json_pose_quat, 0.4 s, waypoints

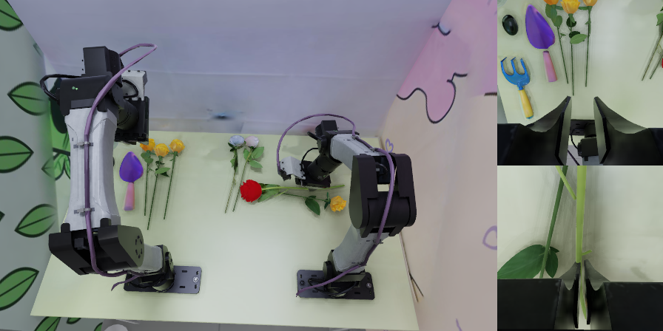R 284 -185 16, -2 33 -94, 100 8 1, 4. L 268 271 274, 47 2 -88, 1 -100 -1, 26. Camera -157 0 870, 52 1 -86, 3 -100 0
{"right": {"position": [0.284, -0.185, 0.016], "rotation": [0.122, -0.668, -0.725, -0.117], "gripper": 0.004}, "left": {"position": [0.268, 0.271, 0.274], "rotation": [0.008, -0.970, -0.003, -0.242], "gripper": 0.026}}

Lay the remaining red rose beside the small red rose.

{"right": {"position": [0.278, -0.185, 0.060], "rotation": [0.129, -0.668, -0.724, -0.114], "gripper": 0.000}, "left": {"rotation": [0.004, -0.970, 0.002, -0.243]}}
